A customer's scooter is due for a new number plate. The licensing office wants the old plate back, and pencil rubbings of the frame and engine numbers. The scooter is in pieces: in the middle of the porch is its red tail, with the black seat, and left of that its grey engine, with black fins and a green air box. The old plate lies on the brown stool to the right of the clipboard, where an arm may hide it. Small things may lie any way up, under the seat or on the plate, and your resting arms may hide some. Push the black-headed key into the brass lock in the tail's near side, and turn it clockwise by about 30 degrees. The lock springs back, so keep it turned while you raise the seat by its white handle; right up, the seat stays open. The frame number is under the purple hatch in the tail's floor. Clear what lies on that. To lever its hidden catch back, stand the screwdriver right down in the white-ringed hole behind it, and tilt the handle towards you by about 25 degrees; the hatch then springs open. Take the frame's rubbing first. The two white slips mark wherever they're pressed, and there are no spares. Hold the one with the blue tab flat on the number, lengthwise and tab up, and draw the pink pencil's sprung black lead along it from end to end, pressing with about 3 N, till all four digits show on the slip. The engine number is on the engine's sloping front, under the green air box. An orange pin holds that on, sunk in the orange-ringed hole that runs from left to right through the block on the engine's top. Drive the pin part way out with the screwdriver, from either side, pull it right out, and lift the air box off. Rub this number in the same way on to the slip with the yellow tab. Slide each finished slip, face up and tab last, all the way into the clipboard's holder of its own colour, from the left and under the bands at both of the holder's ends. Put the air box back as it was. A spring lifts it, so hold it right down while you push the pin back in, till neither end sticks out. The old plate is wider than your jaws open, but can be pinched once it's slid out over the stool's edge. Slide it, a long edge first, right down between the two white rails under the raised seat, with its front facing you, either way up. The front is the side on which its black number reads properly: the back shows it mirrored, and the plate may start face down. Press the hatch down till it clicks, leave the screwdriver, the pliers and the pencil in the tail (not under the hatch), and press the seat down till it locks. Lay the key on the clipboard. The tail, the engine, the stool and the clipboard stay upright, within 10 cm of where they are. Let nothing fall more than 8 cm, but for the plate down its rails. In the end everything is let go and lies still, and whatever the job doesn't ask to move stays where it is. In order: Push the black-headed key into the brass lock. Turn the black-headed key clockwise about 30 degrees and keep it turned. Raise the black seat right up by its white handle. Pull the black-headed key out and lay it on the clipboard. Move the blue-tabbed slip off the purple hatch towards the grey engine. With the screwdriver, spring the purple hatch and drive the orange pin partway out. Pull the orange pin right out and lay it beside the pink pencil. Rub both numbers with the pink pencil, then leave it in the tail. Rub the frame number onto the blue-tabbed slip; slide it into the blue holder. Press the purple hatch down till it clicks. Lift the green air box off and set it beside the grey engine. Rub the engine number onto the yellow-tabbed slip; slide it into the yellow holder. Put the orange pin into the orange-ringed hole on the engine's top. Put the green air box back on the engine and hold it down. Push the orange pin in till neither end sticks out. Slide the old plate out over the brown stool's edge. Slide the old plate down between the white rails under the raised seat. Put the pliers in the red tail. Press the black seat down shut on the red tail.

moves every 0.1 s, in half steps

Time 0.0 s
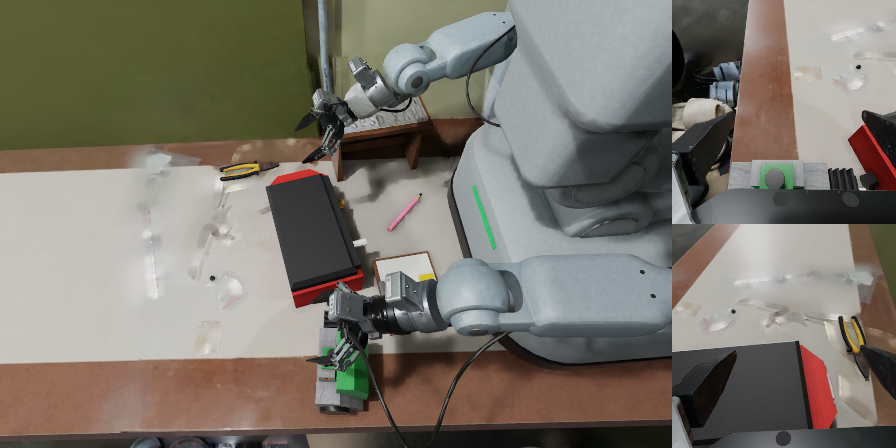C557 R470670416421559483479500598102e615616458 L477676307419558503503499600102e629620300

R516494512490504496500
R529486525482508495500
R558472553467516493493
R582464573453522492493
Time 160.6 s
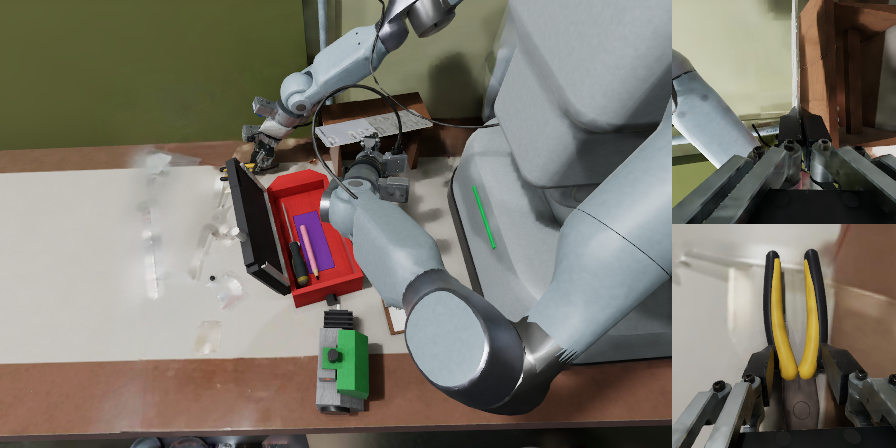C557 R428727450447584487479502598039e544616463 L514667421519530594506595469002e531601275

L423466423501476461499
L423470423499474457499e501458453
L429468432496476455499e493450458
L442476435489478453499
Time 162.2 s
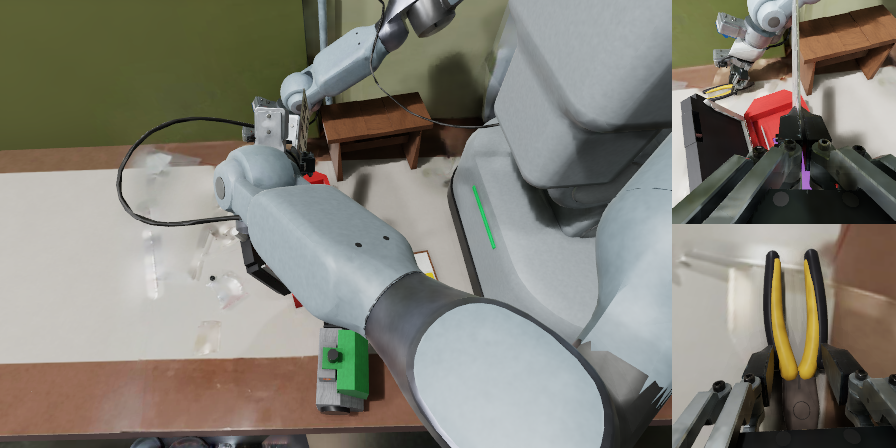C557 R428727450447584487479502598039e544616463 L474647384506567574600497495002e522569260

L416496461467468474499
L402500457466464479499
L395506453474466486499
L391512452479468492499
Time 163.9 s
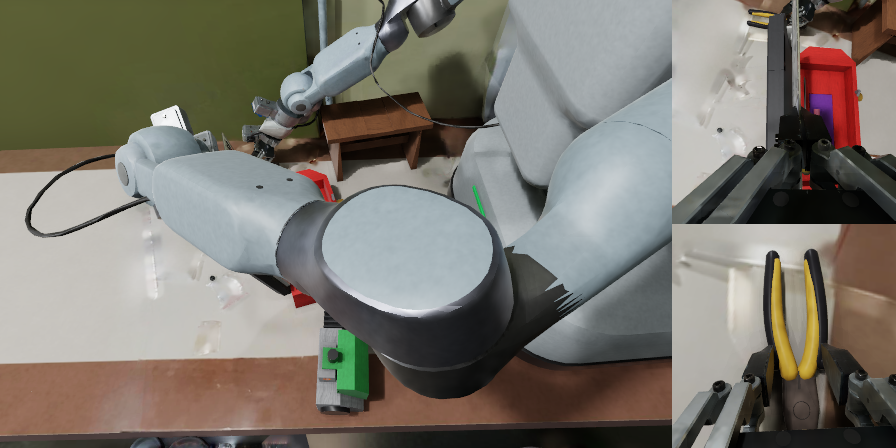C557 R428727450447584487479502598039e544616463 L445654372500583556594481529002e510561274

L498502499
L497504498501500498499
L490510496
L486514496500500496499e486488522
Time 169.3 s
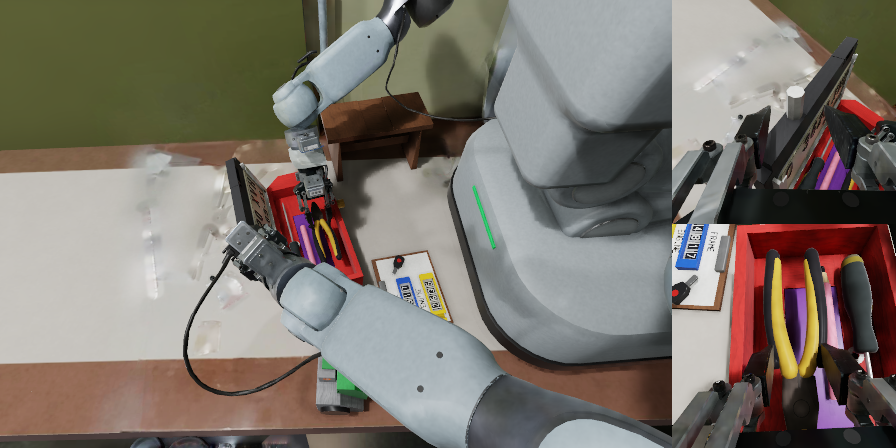C557 R482708382516583447404501473039e542613467 L448664351447553566563472573046e543575246

R502548504
R501540503
R502534504
R503526502
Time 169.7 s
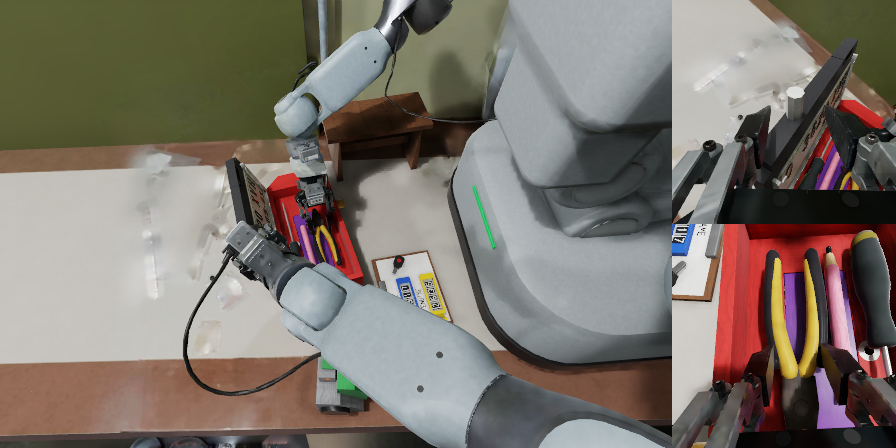C557 R482715382516583447404501473039e541615463 L448664351447553566563472573046e543575246

R503518502
R502510501
R502506501
R502504501501500498514
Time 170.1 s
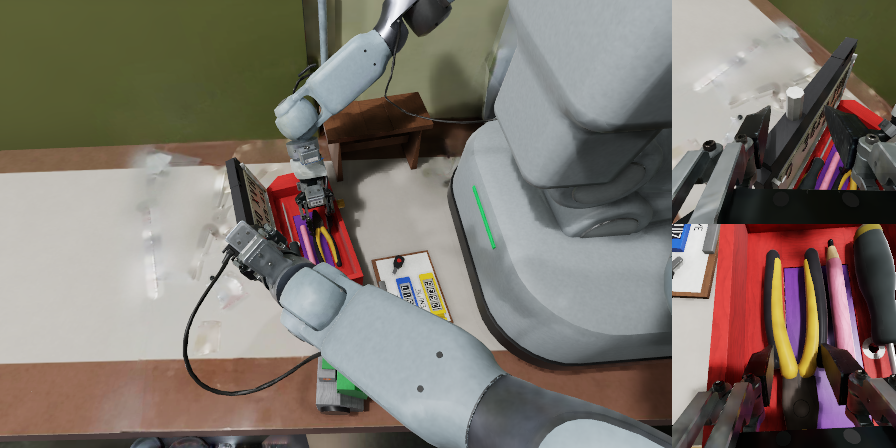C557 R482717382516583447404502473039e541615462 L448664351447553566563472573046e543575246

R503502499501500498513
R503502499500500500510
R506504502
R506506502
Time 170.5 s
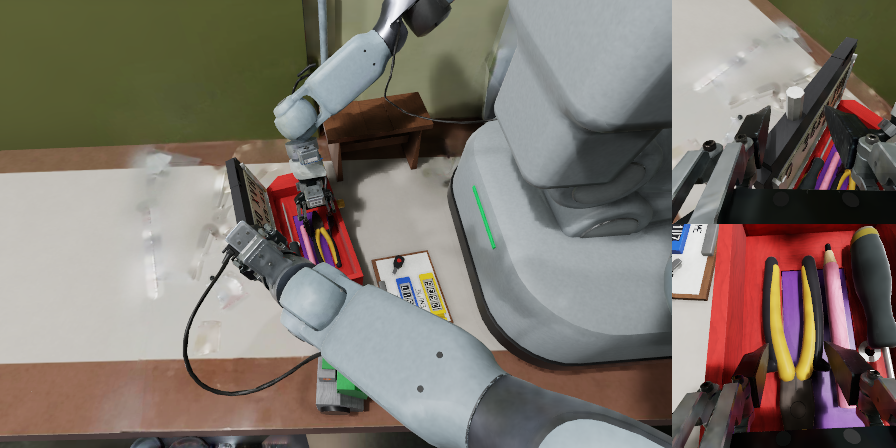C557 R482716382516583447404501473049e541615462 L448664351447553566563472573046e543575246

R507506504
R506506506
R506506506
R506506506
R507506504
R505506503
R503504502
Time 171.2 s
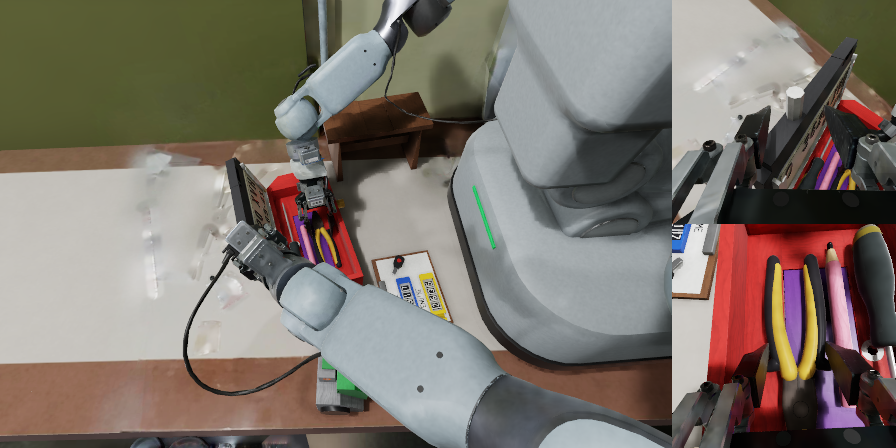C557 R482716382516583447404501473049e541615462 L448664351447553566563472573046e543575246

R503504502
R503504502
R502504504
R503504502
R503504502
R503504502
R503504502
R503504502
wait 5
R500490500 L496504502
R500480500 L493508507
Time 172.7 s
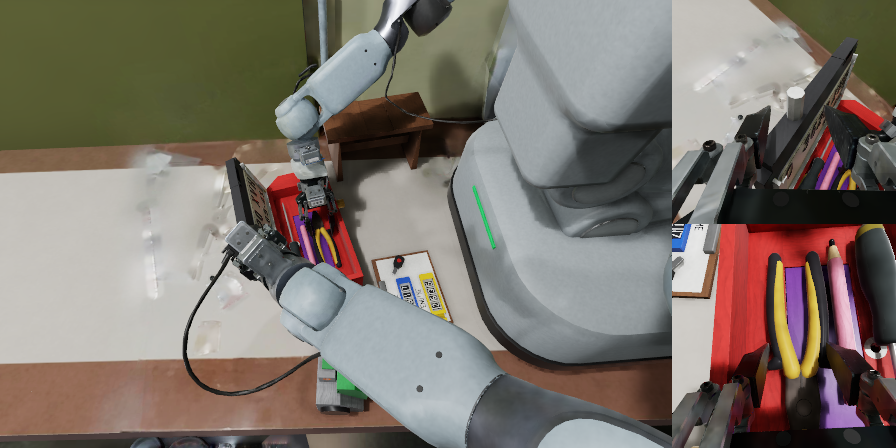C557 R483717382516584448404502473049e541615463 L448664351447553566563472573046e543575246

R496448507 L485514516497500501500
R493420515 L481520523
R478392517 L479522522
R468376513 L479524518
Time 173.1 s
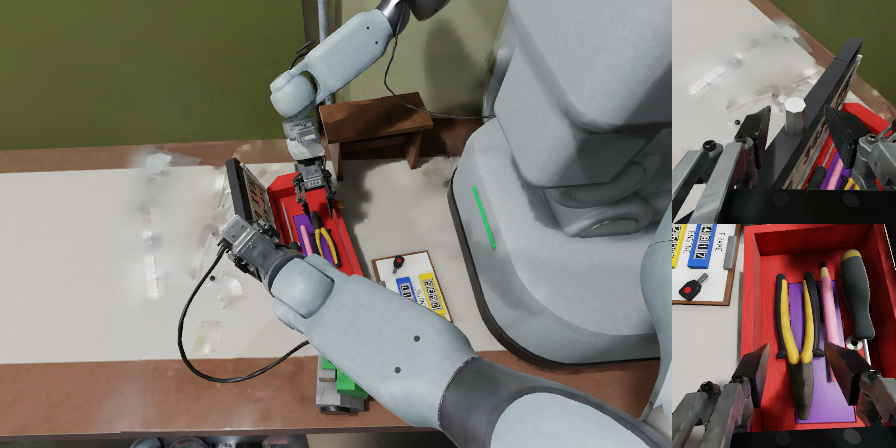C557 R481700387517584448404503474049e542610471 L444668356447553566563473573046e538577250

R458362502493500503500 L485518512
R460358496489500502500 L490514508
R461358490492498502500 L493508503500500500474
R456360487494498501500e457448523 L497504501500500500474
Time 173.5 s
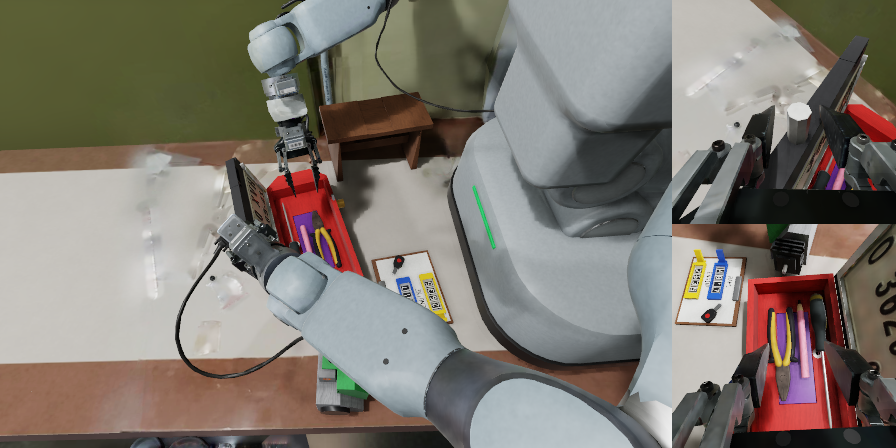C557 R474672386517581443403503474049e538602476 L442669357447553566563473573031e536579252

R450362485500498504500e444440517 L498502499500500500483
R448370496508498505500
R461398490508498503500
R470428491
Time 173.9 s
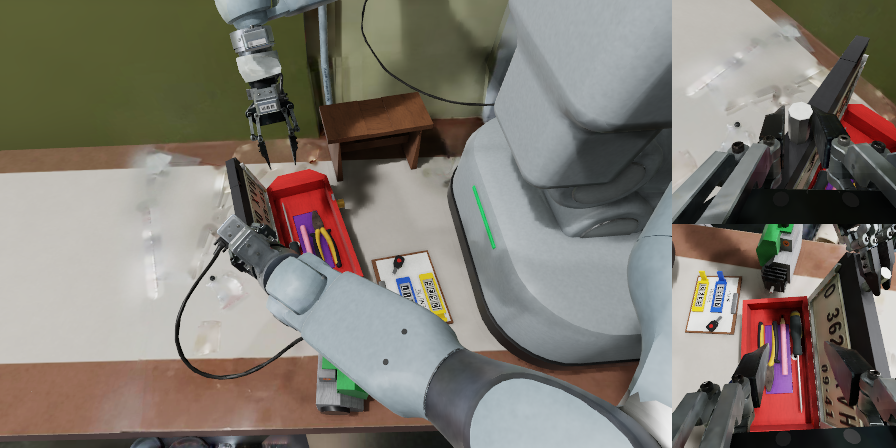C557 R465650385516583447403502474049e528592478 L442670357447554566563473573021e537579252

R489468495e474456512 L517498506493506507500
R496488500e481454519 L535492512489512514500
R497502508 L570488523478524524500
L598486531469536535500
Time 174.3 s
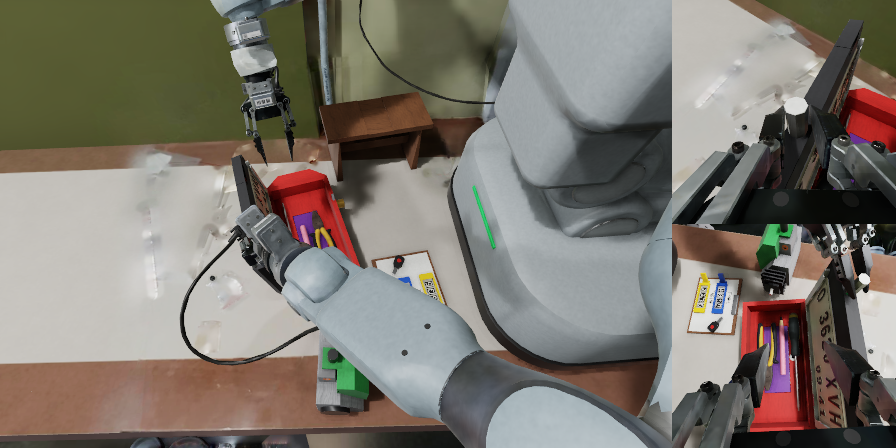C557 R464647384517583447404502474049e525586479 L450668358446554565574494567021e538576249

L615492542465544540500e528490478
Re491472511 L619504544463546540500e524498484
Re488466511 L617518543462546542500
R498500506 L614528541462548545500
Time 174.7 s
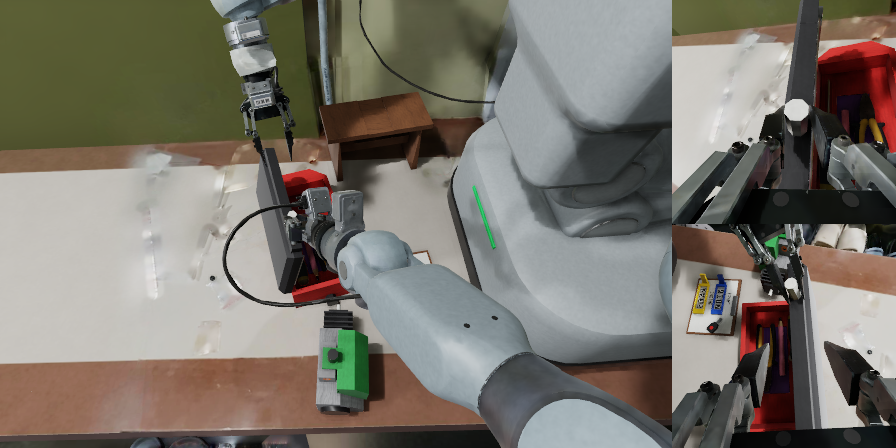C557 R464647384516583447404502474049e523583481 L471670365449556565586538534021e541575247

L606542534462548545500
L601552531460548545500
Re493478507 L592564527461548544500e483526523
Re492474509 L587572527463548543500e479534529
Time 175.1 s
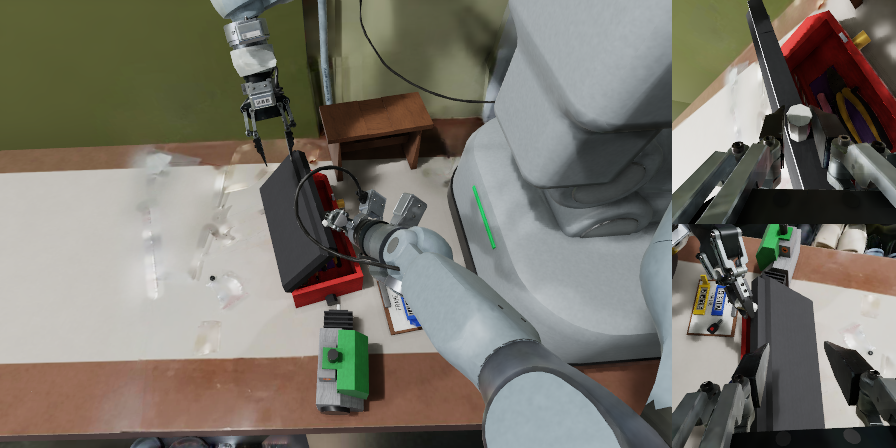C557 R464647384516583446404502474049e523581481 L489680370453558566570571488021e538578250

R500502504 L572578517468538536500
L561578512472534530500
L543572506476530527500
L533568504480526525500
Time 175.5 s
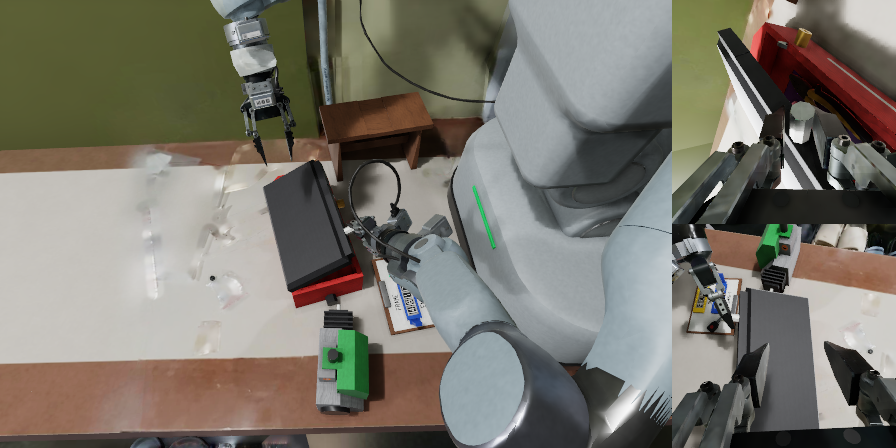C557 R464647384516583447404502474049e522579482 L499695373455560566546579459021e532584258

Re492480505 L527566503482524522500
Re492476505 L524566503483522520500e494536532
L516558501485518516500e502534523
L513550499490514512500
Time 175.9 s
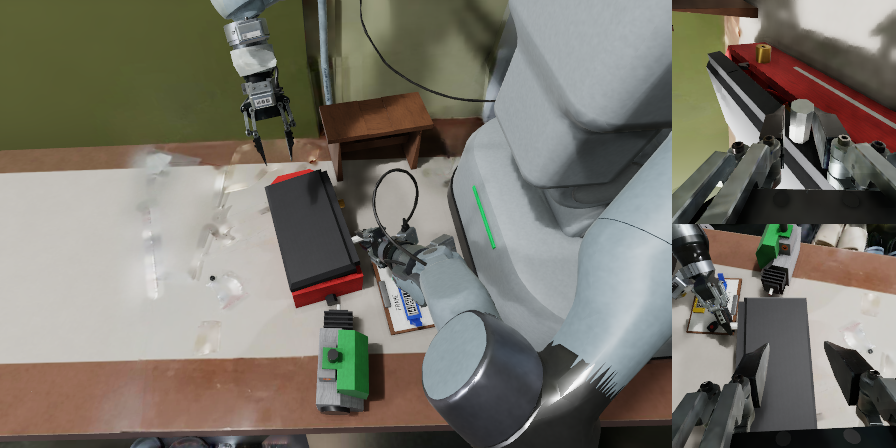C557 R464647384516583447404502474049e521577482 L503707374457562565528578444021e530590265

L504534500493512512500
L504528500493508507500
L504524500494508506500
Re493482503 L507526500494508506500
